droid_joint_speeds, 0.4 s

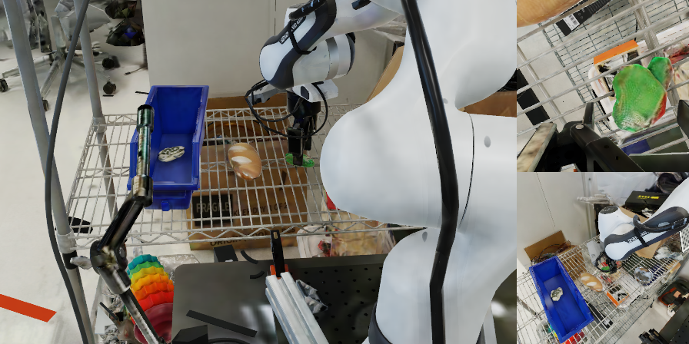R joints -12 57 21 -83 -28 134 131, 698 66 28, -2 -1 -100, 93 -36 -2, 73. Camera -456 200 713, 85 -3 -53, -3 -100 0

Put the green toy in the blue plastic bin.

[0.00, 0.02, 0.00, 0.01, -0.02, 0.02, 0.01, 0.63]
